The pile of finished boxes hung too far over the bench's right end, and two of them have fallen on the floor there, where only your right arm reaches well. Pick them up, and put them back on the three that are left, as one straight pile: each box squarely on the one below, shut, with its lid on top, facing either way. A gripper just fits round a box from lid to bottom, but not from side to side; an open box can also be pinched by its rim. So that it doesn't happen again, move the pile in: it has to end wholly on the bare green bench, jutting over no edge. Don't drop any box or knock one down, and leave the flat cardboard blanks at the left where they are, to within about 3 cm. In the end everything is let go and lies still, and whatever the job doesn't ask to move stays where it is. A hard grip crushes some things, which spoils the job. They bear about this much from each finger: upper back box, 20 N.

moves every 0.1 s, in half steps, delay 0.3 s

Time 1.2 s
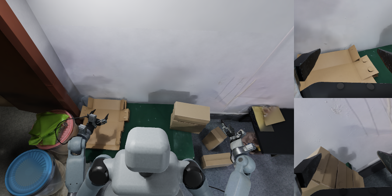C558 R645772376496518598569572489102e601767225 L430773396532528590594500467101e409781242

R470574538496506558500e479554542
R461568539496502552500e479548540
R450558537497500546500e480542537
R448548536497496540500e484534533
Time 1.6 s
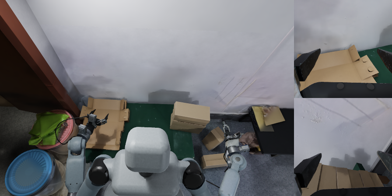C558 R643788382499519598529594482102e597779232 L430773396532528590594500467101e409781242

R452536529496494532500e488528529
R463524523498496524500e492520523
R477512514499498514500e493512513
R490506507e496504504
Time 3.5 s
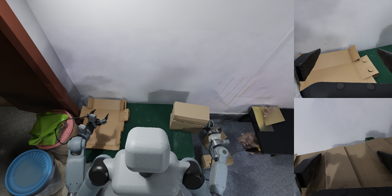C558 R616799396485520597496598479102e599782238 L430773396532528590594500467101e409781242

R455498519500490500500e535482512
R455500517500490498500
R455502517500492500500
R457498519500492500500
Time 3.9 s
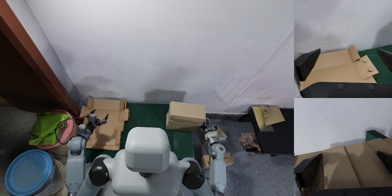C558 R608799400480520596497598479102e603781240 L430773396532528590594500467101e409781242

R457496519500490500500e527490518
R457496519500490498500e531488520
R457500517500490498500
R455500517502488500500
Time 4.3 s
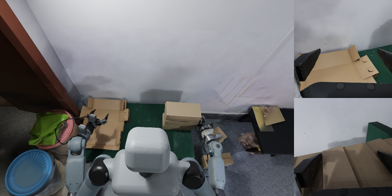C558 R600799403474521594498598478102e607780243 L430773396532528590594500467101e409781242

R457500519500488500500
R489498513
R516492505e526478506
R545474487e533460488
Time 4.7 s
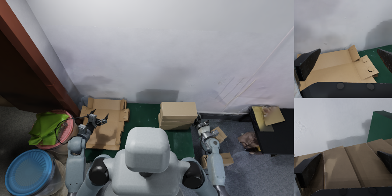C558 R592799407468520592500598478102e611778246 L430773396532528590594500467101e409781242

R560458472
R567442451
R568432437
R541458459e512452463
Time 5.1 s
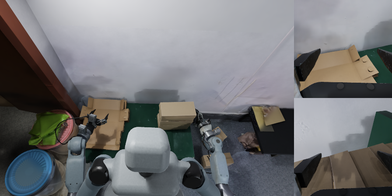C558 R599794405466520592499598478102e616774246 L430773396532528590594500467101e409781242

R515486487e511472487
R496502498
hold
hold
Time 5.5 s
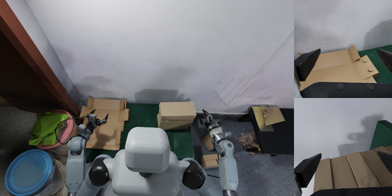C558 R607786397467521592500598478102e617766239 L430773396532528590594500467101e409781242

R500516500496500496500e500500500
R508560497485504491500e504500504
R520616493469508482500e509498507
R533668478452512475500e513496513
R547696457444514470500e517494517
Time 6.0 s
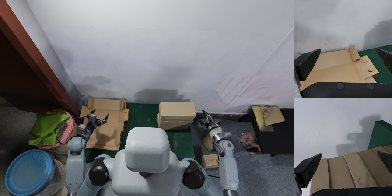C558 R608791397469526591502596474102e618766240 L430773396532528590594500467101e409781242

R561708428437516464500e519492521
R577704397433520460500e521490521
R588682372433522458500e522488523
R596652353435522456500e522488525
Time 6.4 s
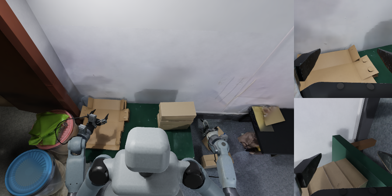C558 R619830388489565575517576437102e621764243 L430773396532528590594500467101e409781242

R598614347439522456500e520488525
R590578352447522459500e520490523
R577548368456520465500e515490521
R563526388466518470500e513492517
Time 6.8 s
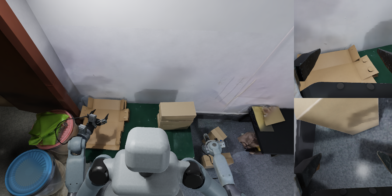C558 R640861358525590536521531407102e625762247 L430773396532528590594500467101e409781242

R547510419476514476500e511494513
R527506452485508485500e507496510
R511502483494502494500e502500506
R504500498
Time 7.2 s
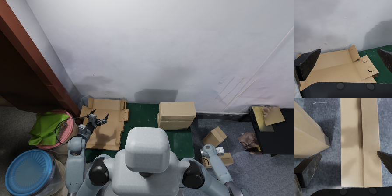C558 R653868335548587507511502401102e628760250 L430773396532528590594500467101e409781242

hold
hold
hold
R504516502
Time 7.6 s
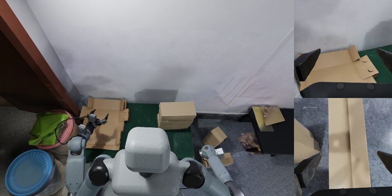C558 R654868332551586505510499401102e628761251 L430773396532528590594500467101e409781242

R508534501
R504546498
R502546496
R500546496
R500546498
R500528498498500500494
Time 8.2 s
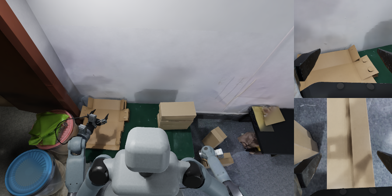C558 R655875333551586505510499401102e627764253 L430773396532528590594500467101e409781242

R500510498498500500494
R500500502500500500488
R500500500500500500488
R500500500500500500488
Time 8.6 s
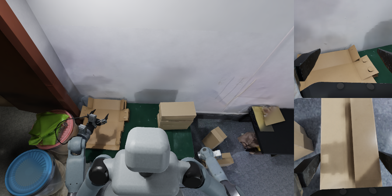C558 R655881332551586504510499401098e625768254 L430773396532528590594500467101e409781242

R500500500500500500488
R500500500500500500494
R500500500500500500494
R500484500500500500494
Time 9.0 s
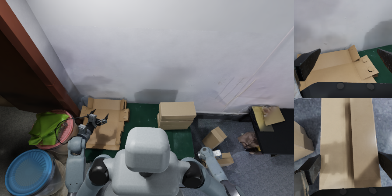C558 R655881332551586504510499401091e625768254 L430773396532528590594500467101e409781242

R500468500500500500504
R500446504
R498432504
R498454504
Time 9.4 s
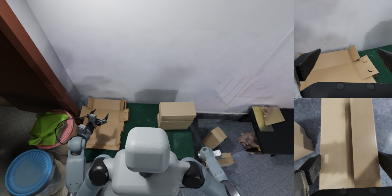C558 R655878332551586504510498401091e626766253 L430773396532528590594500467101e409781242

R498484504
hold
hold
hold
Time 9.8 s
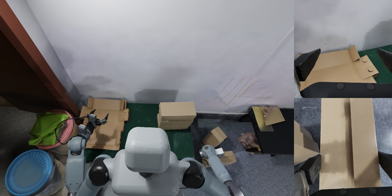C558 R656870333551586504511498401091e629761252 L430773396532528590594500467101e409781242

R506456504503490488500
R515412509504478476500
R511388513504472472500
R505386510504472472500
R501390508504470472500
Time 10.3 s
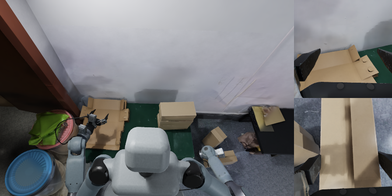C558 R658861333558581509517499402091e631755251 L430773396532528590594500467101e409781242

R498392506504472472500
R497398508504472472500
R495400512506472472500
R493408515506474474500
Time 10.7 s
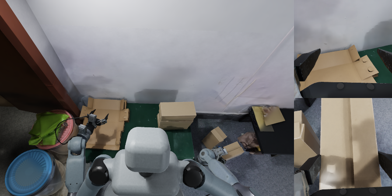C558 R660838335571566525536496407091e634740247 L430773396532528590594500467101e409781242

R491412515504474474500
R487416519506472474500
R485420521506472476500
R484426523504472476500
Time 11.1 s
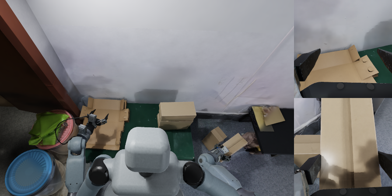C558 R659818340576549543553490416091e633730241 L430773396532528590594500467101e409781242

R482426529506470474500
R478430530506472474500
R478432528506472476500
R474432532506472476500e474484466
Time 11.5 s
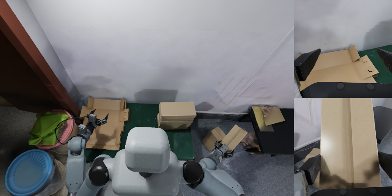C558 R656801346572532561568483429091e630723234 L430773396532528590594500467101e409781242

R474432530506472474500e472492464
R470434532506474474500
R470436532506474472500
R464438534508474471500e480502477
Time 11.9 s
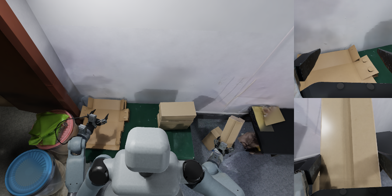C558 R650787353562515577578472444091e626719229 L430773396532528590594500467101e409781242

R466440532506476472500e476510474
R464438532506476470500
R460436535508476467500
R458442533508478469500e491512493
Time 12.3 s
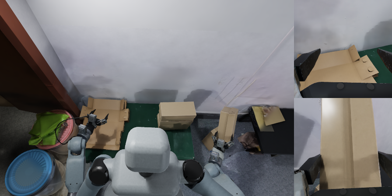C558 R642774360547500588580458458091e623718226 L430773396532528590594500467101e409781242

R452442535506478470500e491518491
R452438533508480467500
R448438536508478465500
R442442536506478466500
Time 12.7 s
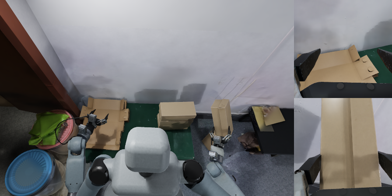C558 R632762368529487595575441469091e622719224 L430773396532528590594500467101e409781242

R440444534506478466500e502512502
R434446529506478468500e500514498
R436442526506478468500
R463464515505488482500
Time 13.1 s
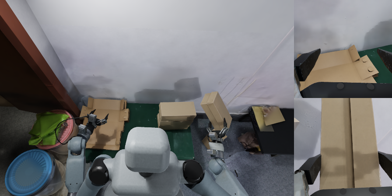C558 R620751375508479597562425478091e622720225 L430773396532528590594500467101e409781242

R488484505504496496500
hold
hold
hold
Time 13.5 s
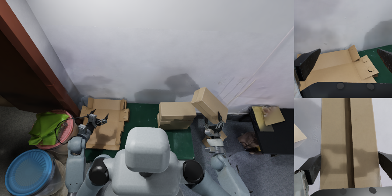C558 R612743378496475597553418481091e623721225 L430773396532528590594500467101e409781242

hold
R474496506500492494500e500504500
R411490518498474476500e504520504
R347486522497454456500e509536511
R321492514496446440500e511546515
R344510505497452432500e511548519
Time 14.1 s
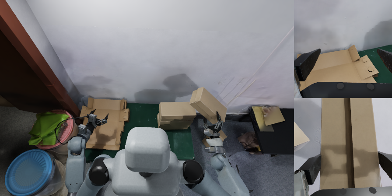C558 R604744380486478596548413487091e623724226 L430773396532528590594500467101e409781242

R390520499500466438500e511542519
R442516500501482460500e507526514
R478502499503494484500e502510506
R494496500
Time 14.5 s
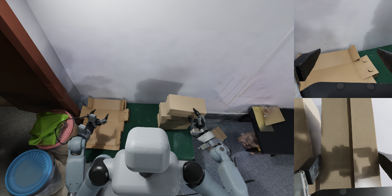C558 R572748381448498586506400501091e625730228 L430773396532528590594500467101e409781242

hold
hold
hold
hold
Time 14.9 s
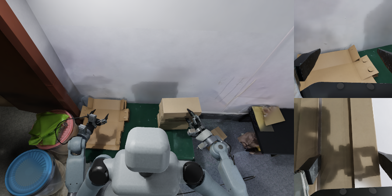C558 R570748381446501584499400500091e625733230 L430773396532528590594500467101e409781242

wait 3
R500504500
R502508500
R502512500
R504514502
R504514502
R504510502
R502510502
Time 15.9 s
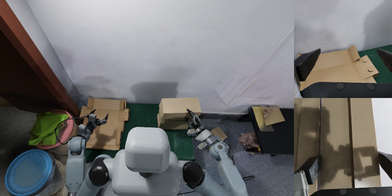C558 R569749381446501584499400500091e626733230 L430773396532528590594500467101e409781242

R502510500
R502510500
R504512500
R502512502
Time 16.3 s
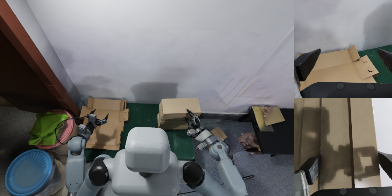C558 R569751381446501584499400500091e626733231 L430773396532528590594500467101e409781242

R502512502
R502514500
R504518500
R504518500
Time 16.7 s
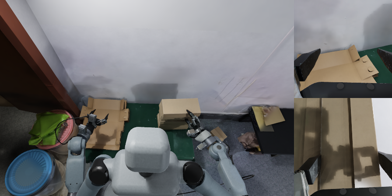C558 R569752382446500584499400499091e626733231 L430773396532528590594500467101e409781242

R504520500
R500500500500500500500
hold
hold
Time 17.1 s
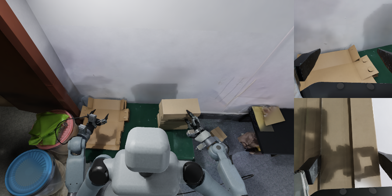C558 R569752381446499584500400499091e627733231 L430773396532528590594500467101e409781242

hold
hold
R500504500500500500514
R500504500500500500511
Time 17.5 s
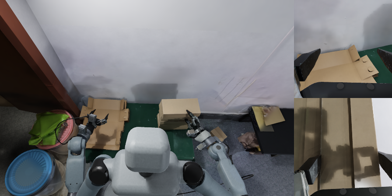C558 R569752382446499584500400499091e627733231 L430773396532528590594500467101e409781242

R502502500500500500508
hold
hold
hold
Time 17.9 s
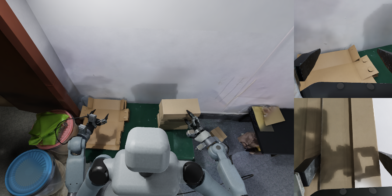C558 R569752381446499584500400499100e626733231 L430773396532528590594500467101e409781242

hold
R501500484
R500500468
R499500460
R499498460
R486482473
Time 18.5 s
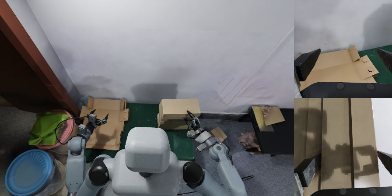C558 R570752379446499584500400499100e624733228 L430773396532528590594500467101e409781242

R471466488
R460462503
R459468511
R470476526
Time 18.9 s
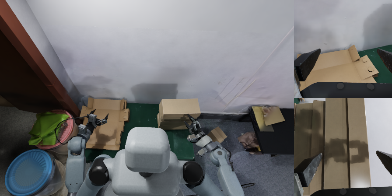C558 R568749373446499584500400499100e620732223 L430773396532528590594500467101e409781242

R485482539
R495488546
R499490548
R507482510
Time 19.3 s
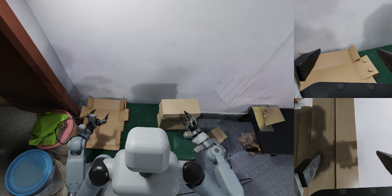C558 R562744380446499584500400499100e624732228 L430773396532528590594500467101e409781242

R514472471
R533454460
R541442461
R560430468
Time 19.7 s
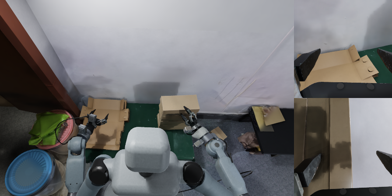C558 R564741381446499584500400499100e626733230 L430773396532528590594500467101e409781242

R570426471
R549454485
R520486497
hold
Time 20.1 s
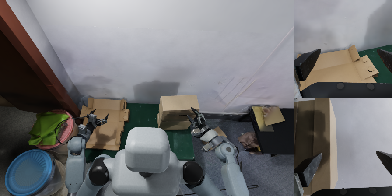C558 R574727373445499583501400499100e617732221 L430773396532528590594500467101e409781242

hold
hold
R508504501500502500500e500496500
R537514508502506498500e502490500
